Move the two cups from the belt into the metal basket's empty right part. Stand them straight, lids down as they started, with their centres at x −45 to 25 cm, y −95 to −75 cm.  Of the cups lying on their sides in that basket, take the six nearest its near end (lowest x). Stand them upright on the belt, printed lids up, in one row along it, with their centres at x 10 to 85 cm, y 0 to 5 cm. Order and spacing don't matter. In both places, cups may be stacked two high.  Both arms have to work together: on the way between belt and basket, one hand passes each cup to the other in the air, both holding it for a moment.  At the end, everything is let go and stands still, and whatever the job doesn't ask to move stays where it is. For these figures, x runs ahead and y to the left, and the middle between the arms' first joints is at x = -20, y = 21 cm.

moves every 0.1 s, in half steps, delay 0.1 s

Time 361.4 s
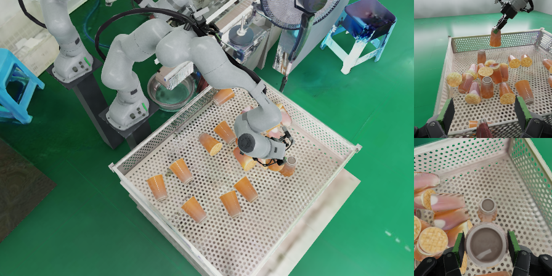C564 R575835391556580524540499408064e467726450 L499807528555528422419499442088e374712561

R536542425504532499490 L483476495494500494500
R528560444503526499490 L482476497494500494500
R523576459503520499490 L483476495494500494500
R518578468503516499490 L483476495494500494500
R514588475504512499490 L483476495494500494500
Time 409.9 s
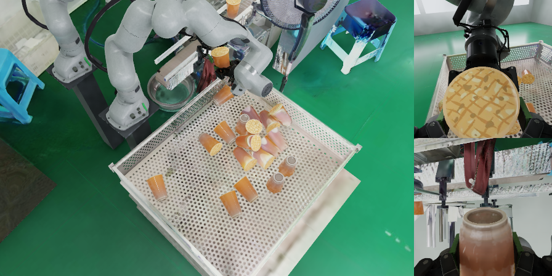C564 R507815508448540575418500443069e456709476 L509803504556519419417503444088e380719561

L511504499494498505500
L511504499494498505500
L511504499494498505500
L511504499494498505500
L511504499494498505500
L510504501494498505500
L508502502
L505500504
L501498504
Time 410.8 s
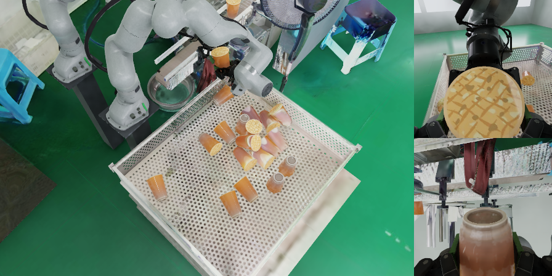C564 R507815508448540575418500443069e456709476 L511804504556518419418500443088e380720562

L499496504
L497496501
L497498501
L497498501
L497498501
L497498503
L497498501
L497498501
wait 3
L497500501500502500460
L497500501500502500460
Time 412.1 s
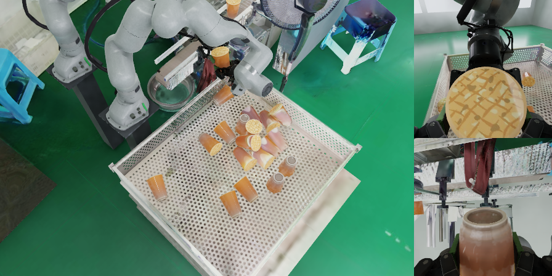C564 R507815508448540575418500443069e456709476 L511803504557517419418500442086e380720562

L497502501502502501460
L499502504502502501460
L499502504502502501460
L499502504502502501460
hold
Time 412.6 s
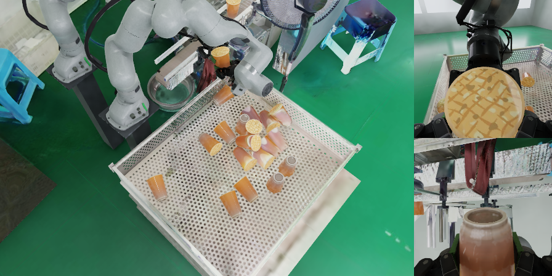C564 R507815508448541575418500443069e456709476 L511803504556517419418500443079e380721562

hold
hold
hold
hold
hold
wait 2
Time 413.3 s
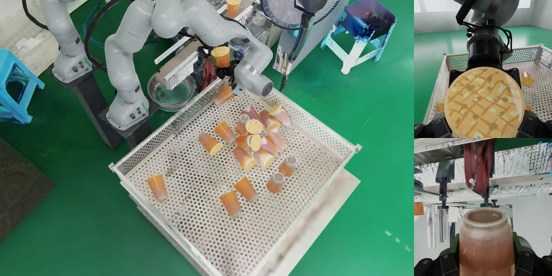C564 R507815508448541575418499443069e456709476 L511803504556518419418499443079e380721562

R498500499502500501519
R498500499502500501519
R498500499502500501519
R501504498501502498514
R508514494 L502488494
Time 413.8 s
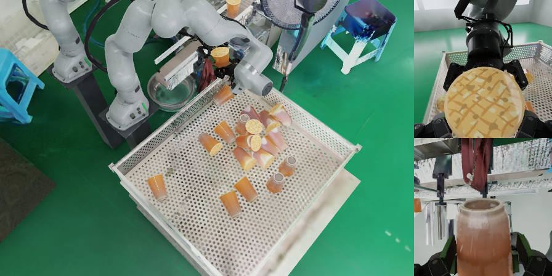C564 R506813509446538575419499442088e456709476 L510806505555520419417500444079e380721563

R508516494 L503482490
R508518494 L503480490
R508518496 L501480490
R508520496 L501482490
R508520496 L502482488
R509520497 L502482488
R509518497 L502482488
R518512483 L494474500
R528506471 L486466510
R537504442493504496500 L475456532497498497490
R545504418491502495500 L465448552498496499490
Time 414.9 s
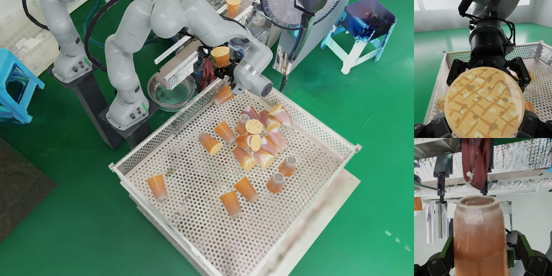C564 R507812507448538576418500443088e456709475 L510804506555519419417500444079e380720564

R542508419489502495500 L463450558
R539522409485502493500 L463454566501492503490
R533538408483502493500 L463462564503492505490
R528548404480500492500 L466468563502490507490
R527546429483500493500 L470474543500492506490
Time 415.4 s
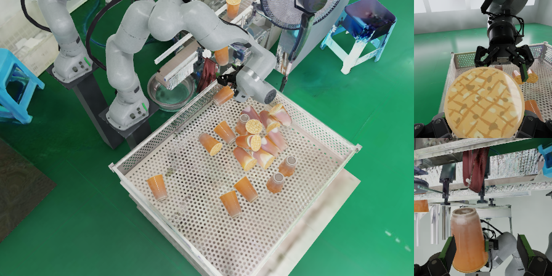C564 R510811491451544575416500445088e456708471 L509799519559519422420502440079e376716566

R528554425482500492500 L475478547500490508490
R527562420480500492500 L482482551501488511490
R527570406476500490500 L487482563500484513490
R528564419480500492500 L488482553501484511490
R527564414480500492500 L488482557501484511490
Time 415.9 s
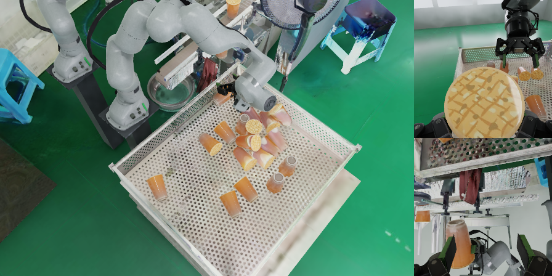C564 R511815479454552572415499447088e456708468 L509799529563523426424500435079e373714568

R529566408478500491500 L490484560501482511490
R530570398474500490500 L492484567503480511490
R527564414478500491500 L491484556501482511490
R528564412478500491500 L490482558501482511490
R527564408478500491500 L492480560501482511490
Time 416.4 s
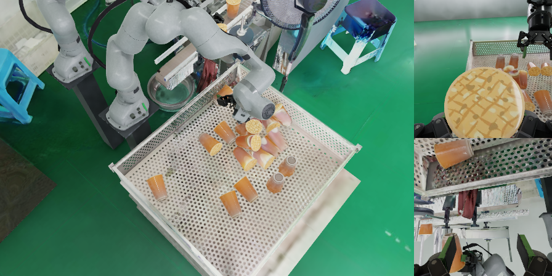C564 R512820465459561568414499449088e456709466 L510800540568527432430499429079e371713569

R526568397476500490500 L494482567501480511490
R526562412479500493500 L493480555500482508490
R525562407479500493500 L495480557500482508490
R526564403477498493500 L497480562500482508490
R525568393473498492500 L499480569501480509490
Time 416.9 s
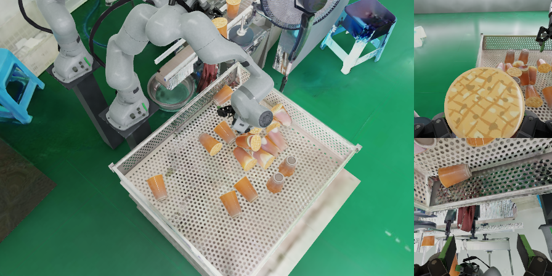C564 R513825451464568563413499451088e457710464 L510800551572532439436498423079e370712569

R525560407477498493500 L500478559500482508490
R524560405477498493500 L502478559500482508490
R525560401477498493500 L502478561500482508490
R526564391473500492500 L503480570501480509490
R523558407477498493500 L501480557500484506490
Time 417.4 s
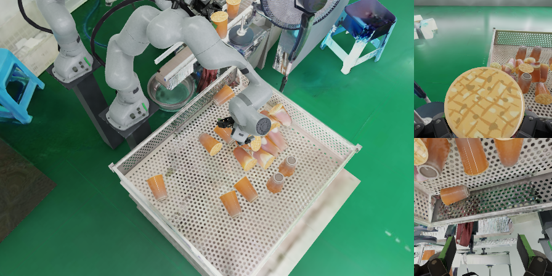C564 R514831437469576557412499453088e459712461 L512801563577536447444498417079e370712570

R522558402476498495500 L500480559502484507490
R523560398476498495500 L502482561501482509490
R525562388475498494500 L503482570501480509490
R522558404476498495500 L501482557501484509490
R521558400476498495500 L502484559501484509490
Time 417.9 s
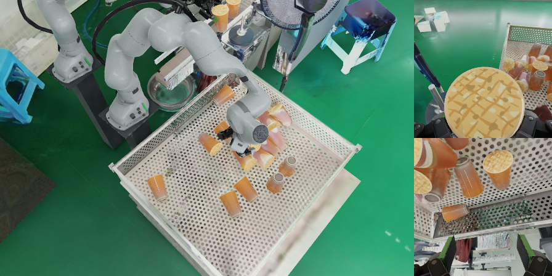C564 R515836422474583550410499456088e461715459 L513800575580539455452498412079e369712571

R522560398476498495500 L504486562501484509490
R523560388475498492500 L506486569501482509490
R522554402476498495500e528542477 L505488556500484506490
R521556400476498495500 L509490559502484507490
R522556398476498495500 L510492562502484507490
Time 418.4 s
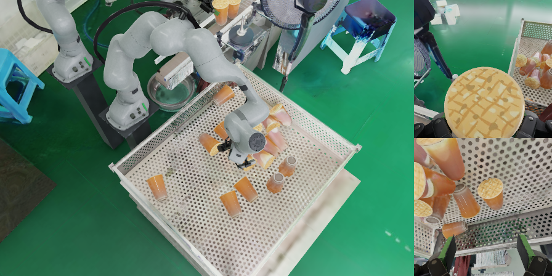C564 R516842408479588542409499458088e462718455 L513799586582543463460498409079e369712571

R524560390475498492500 L513494571501482509490
R521556406478498495500 L513496559500484506490
R522558404478498495500 L514498561500484506490
R523558400478500495500 L516498562502482507490
R526562391475500492500 L518498571503480509490
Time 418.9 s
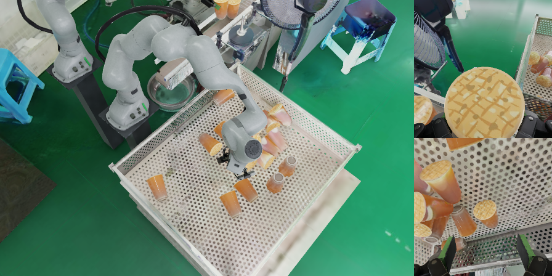C564 R516847394484593533409499459088e464721451 L514800597583547471467499406079e370713572

R525556407479500493500 L517496558502484507490
R525558405479500493500 L517502552500486506490
R529558402480500492500 L516510549500486506490
R532560393478500489500 L515516551502484507490
R531556409482500490500 L514514542503486505490
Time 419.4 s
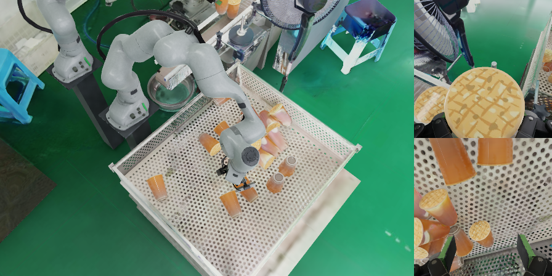C564 R516852379487596523408498461088e466726447 L515801608583551478475499403079e372716574

R529558406482502490500 L513524531501488504490
R532562405480502490500 L512536523499490502490
R535564396478502489500 L510546520499492502490
R532560411482500490500 L512540516499492502490
R531568413482500490500 L512548514500494500490
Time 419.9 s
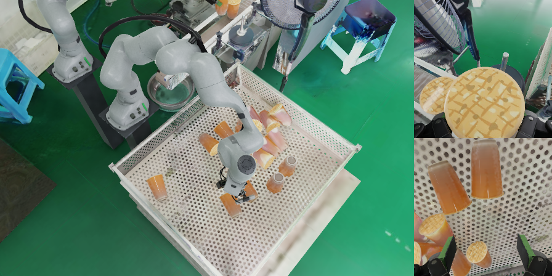C564 R517857364492599514407498463088e467732442 L516809612583553481478499402079e375721575

R531576413483500488500 L512556510
R532582411481500488500 L510560507
R530590425484500491500 L511562505501496496490
R527592441487500494500 L511554505501494496490
R528590456489500495500 L513542506502494494490
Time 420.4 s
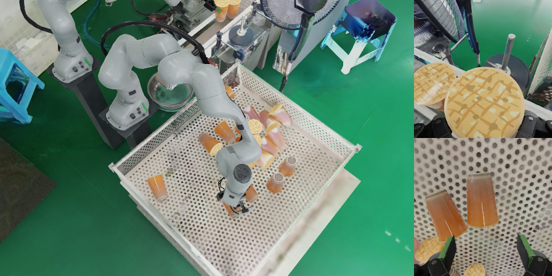C564 R518865352496600507407499464088e469739437 L515822612582554481478498402079e378727577

R527582467491498495500 L513530506502494494490
R527570473491498495500 L513518504502496494490
R526562477494498494500 L511510505499496496490
R525556481494498494500e505550483 L509504505499494496490
R522554484495498494500 L509502505499494496490
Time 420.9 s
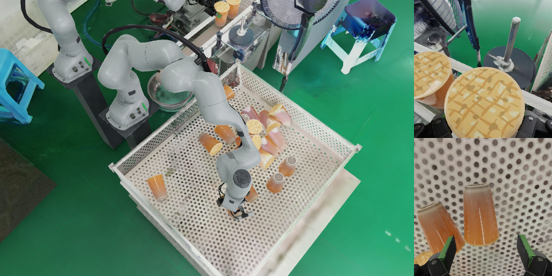C564 R519873350497600505407499464088e470746435 L516829612582554481478499402079e380731579

R519552485495498494500 L507502504500496494490
R516552484 L508504502502496494490
R516552484494498498500 L508504502501496496490
R517548485 L507500504499496496490
R517544485494498498500 L507496504499494496490
